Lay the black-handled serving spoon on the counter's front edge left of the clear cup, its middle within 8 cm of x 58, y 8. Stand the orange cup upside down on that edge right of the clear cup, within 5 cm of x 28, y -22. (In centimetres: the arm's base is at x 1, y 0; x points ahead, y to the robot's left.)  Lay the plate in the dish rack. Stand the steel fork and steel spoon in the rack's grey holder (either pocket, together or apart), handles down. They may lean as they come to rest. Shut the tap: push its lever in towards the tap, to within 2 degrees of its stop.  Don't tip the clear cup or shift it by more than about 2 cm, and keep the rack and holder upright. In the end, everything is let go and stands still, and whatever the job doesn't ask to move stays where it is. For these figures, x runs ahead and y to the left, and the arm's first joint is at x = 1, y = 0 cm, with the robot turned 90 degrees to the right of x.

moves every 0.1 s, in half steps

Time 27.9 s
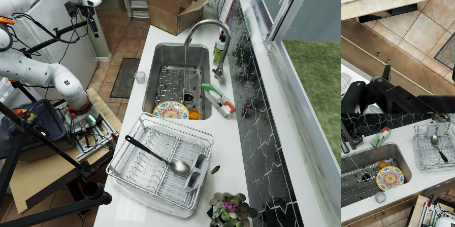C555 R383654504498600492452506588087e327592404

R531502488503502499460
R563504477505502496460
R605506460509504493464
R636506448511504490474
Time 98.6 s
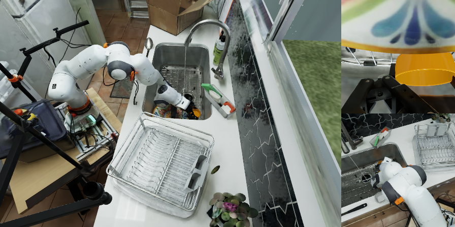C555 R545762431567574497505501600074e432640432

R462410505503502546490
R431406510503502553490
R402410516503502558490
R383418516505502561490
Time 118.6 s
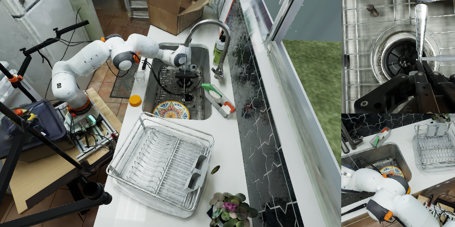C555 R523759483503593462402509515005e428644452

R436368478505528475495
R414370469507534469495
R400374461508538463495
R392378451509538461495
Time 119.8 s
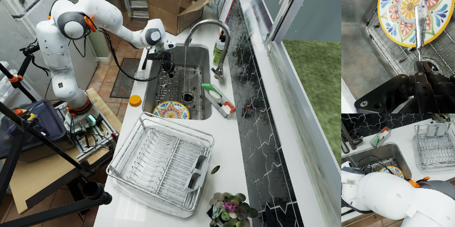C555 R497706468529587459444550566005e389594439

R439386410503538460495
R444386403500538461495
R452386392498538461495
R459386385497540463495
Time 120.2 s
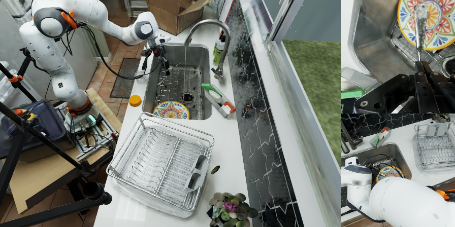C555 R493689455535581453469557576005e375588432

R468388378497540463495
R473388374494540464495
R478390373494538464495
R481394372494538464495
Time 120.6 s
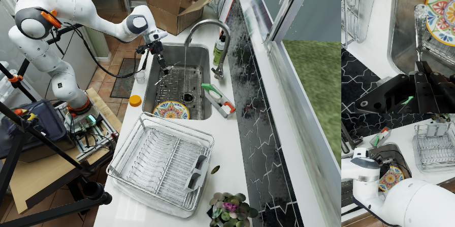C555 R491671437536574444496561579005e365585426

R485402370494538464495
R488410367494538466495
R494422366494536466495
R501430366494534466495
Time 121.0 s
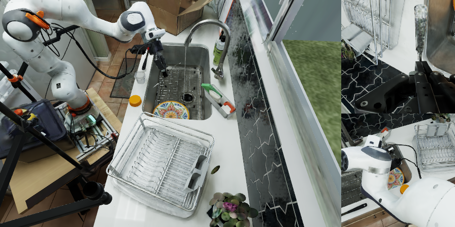C555 R491658417535568436522561576005e358585422

R510440362495534469495
R516448360495534469495
R525456357495532469495
R532464356497530470495
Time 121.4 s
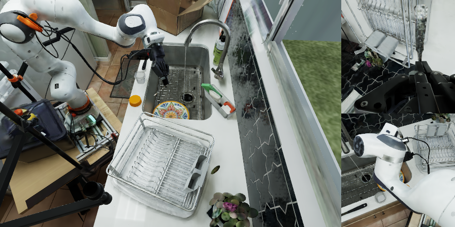C555 R493650394530563429545557569005e357585421

R541476357497526470495
R551484356499524471495
R557490354499524471495
R562492353499524471495
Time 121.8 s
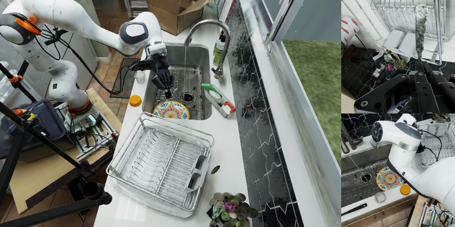C555 R496646371526560424562549561005e362585419

R564490354497524470495
R567490353497524470495
R567490353497524470495
R568490352499524471495
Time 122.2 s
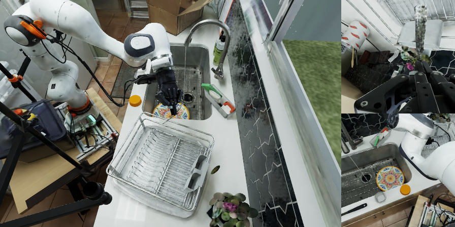C555 R502644348522557421577539550005e372586417

R569490350499524471495
R570490351499524471495
R570494351499524471495
R572496352500524472495
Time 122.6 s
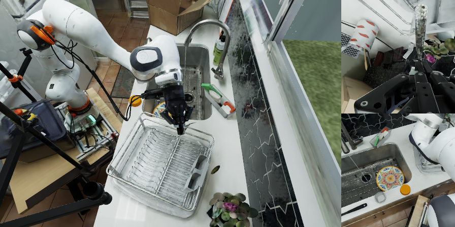C555 R508642324517554418588529537005e384590414

R571498354500524472495
R572496357502524473495
R570498367501520475495
R567498377500518477495
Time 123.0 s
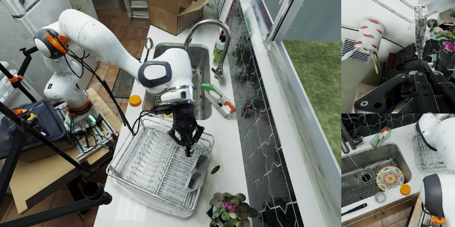C555 R513640303511554416596518524005e398598409

R562498393499516478495
R557498404500514481495
R550504420498510485495
R541508431498508487495
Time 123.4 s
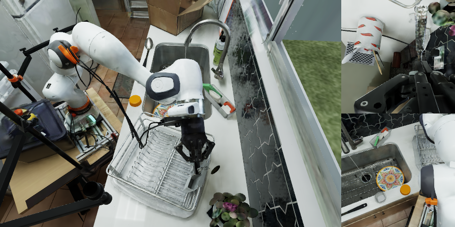C555 R518640290509553416598509516005e408606403

R530524453498506492495
R523534469499504495495
R516542481
R512546488
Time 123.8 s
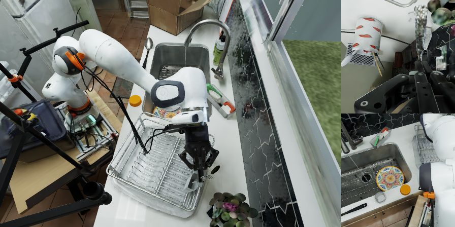C555 R521644286507552415599508513005e412611400

R510532492
R507520492
R507510492
R507506492
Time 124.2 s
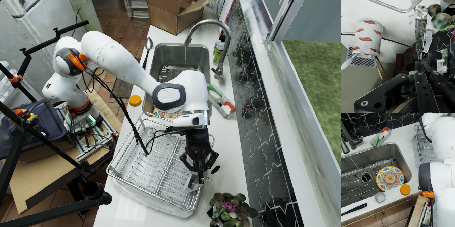C555 R521646286507553415599508512005e413612400

R506506494
R508506495
R508506495
R508506495
R508506495
R508506495
R506506494
R503506495
R500506496
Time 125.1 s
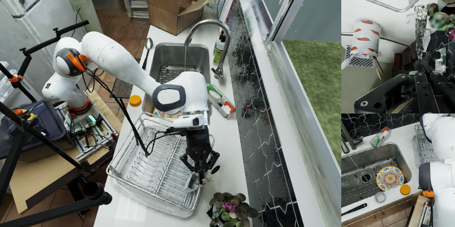C555 R522647286508552415599506513005e413612399

R499504497
hold
hold
hold
hold
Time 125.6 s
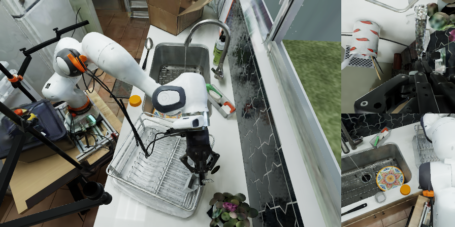C555 R522647285509552415599506514005e413612399

R495506509
R492514514
R491524518
R489528522
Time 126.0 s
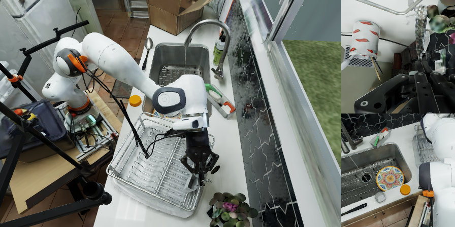C555 R522650285509551415599506514005e413612399

R487532522
R485532521
R483538520
R482544519
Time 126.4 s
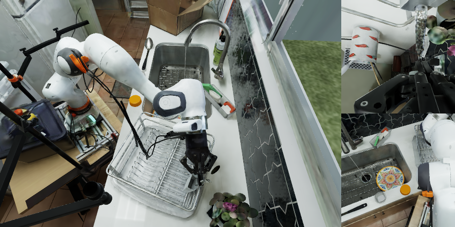C555 R522656287509552415599506514005e413612400

R482550519
R482548519
R484536516
R485530514
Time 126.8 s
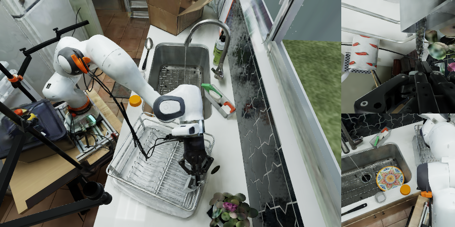C555 R521665288509552415599506514005e413612401

R486522512
R488518512
R489514510
R489512510
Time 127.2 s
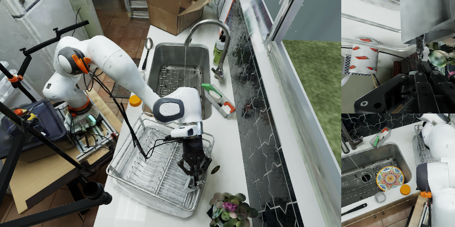C555 R520669289509552415599506514005e414612402

R490510508
R490512508
R491512507
R493506508
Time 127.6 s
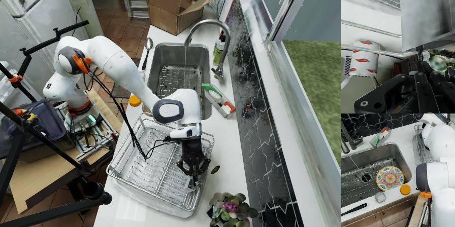C555 R520671290509552415599506514005e414612402

R494500506
R495496504
R495494504
R495494504
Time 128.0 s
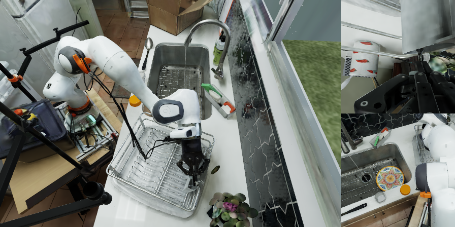C555 R519672290509552415599506514005e414612402

R495496504
R496496502
R496496502
R496496502
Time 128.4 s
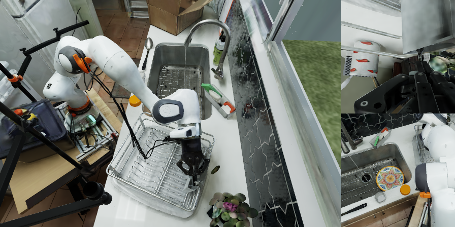C555 R519672290509552415599506514005e414612402

R496496502500500500531
R496496502500500500531
R498496503500500500529
R498496503500500500519
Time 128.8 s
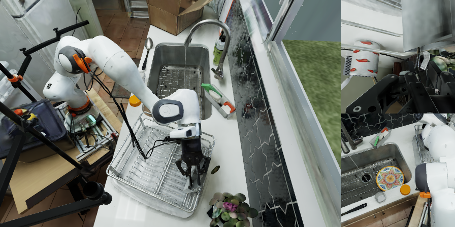C555 R519672290509552415599506514031e414612402

R498496503500500500509
R498496503
R496496502
R496496502
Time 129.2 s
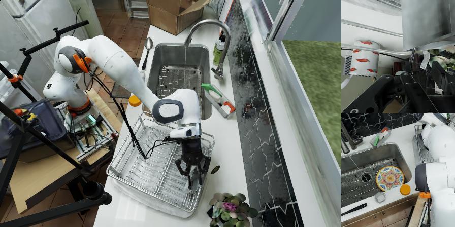C555 R519671290509552415599506514036e414612402

R496498502
R496498502
R496498502
R498498503
R498498503
R498498503
R496498502
R496498502
R496498502
R496500502
R496500502
R496500502
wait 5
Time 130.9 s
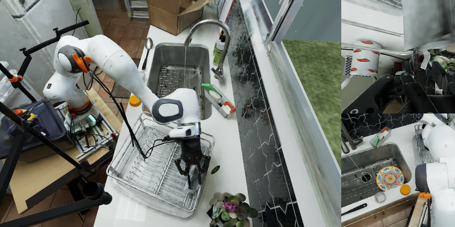C555 R519671290509552415599506514036e413611403

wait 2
R499480529
R495462560
R489430589
R480404604
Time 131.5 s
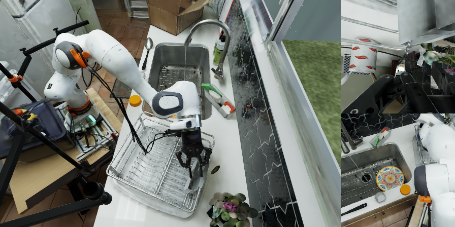C555 R520665298511551415599505516036e410607406

R468412616503502507493
R458430621504498509493
R449478632506494517500
R442514640506490525500
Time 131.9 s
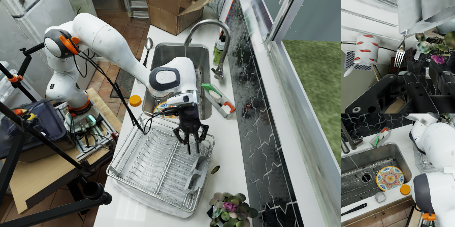C555 R518655317512552416598507518029e401599414

R439538645507488527500
R439544650506486529500
R437542649506486529500
R438536647506486529500
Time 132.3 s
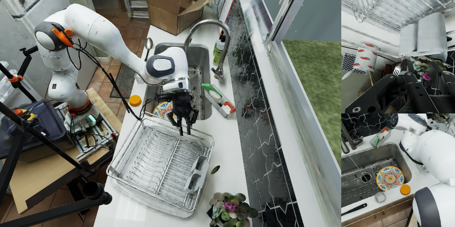C555 R511663340512556418595518526029e392593419

R437532644506486529500
R439530641504486528500
R440530639504486528500
R441530637504486528500
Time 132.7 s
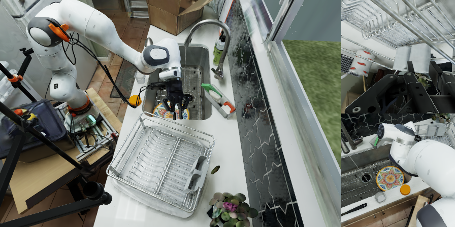C555 R505669363512559420590528534029e385590422

R443530638506486529500
R442532640506488529500
R445534639508488530500
R447538639508488530500
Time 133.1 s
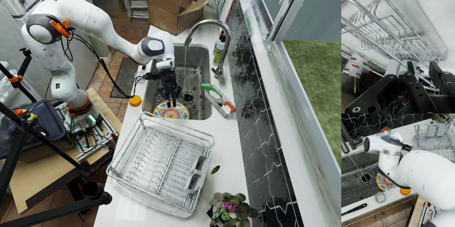C555 R498675385512562422582538543029e380588425

R453544633508488530500
R460550630508488530500
R466558624508488533500
R475566620508488533500
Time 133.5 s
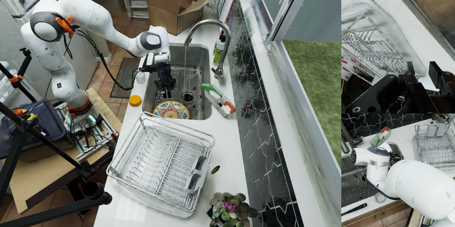C555 R492684406512566426573545551029e380588428

R485580615507488535500
R493590613506488534500
R503602609506488534500
R513608608507488535500
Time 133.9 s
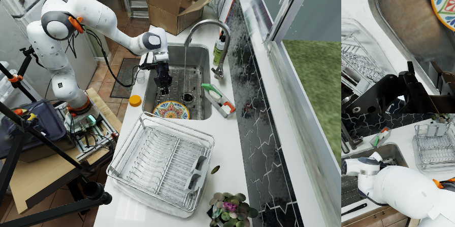C555 R489697423510569428561553559029e385591434

R525616606507486535500
R533622604509486536500
R540630605510484534500
R544636606510484534500
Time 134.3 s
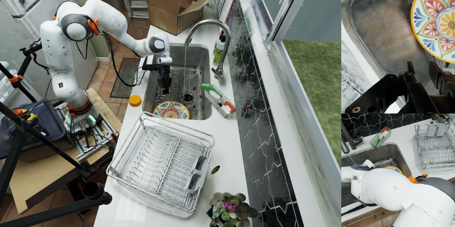C555 R490713437507571430547559565029e396598441

R546636602510486534500
R548634599510490534500
R553626587510496534500
R555620579508500533500
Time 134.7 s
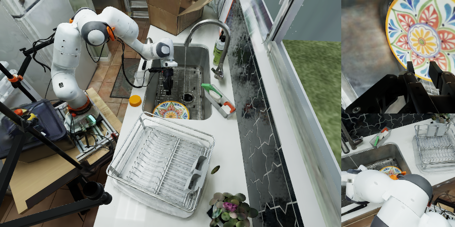C555 R494731450502574433534562570029e408610448

R556606566507504532500
R553596555502508532500
R548586548503510530500
R543578545501512529500
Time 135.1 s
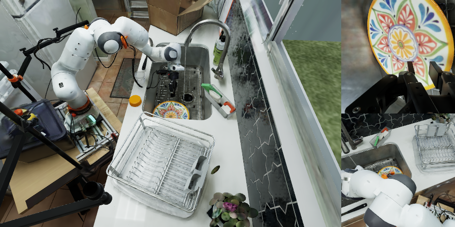C555 R500742456495574433528565570029e417623453

R537570539502512527500
R533564538503512525500
R528558535503510523500
R523554532504510521500
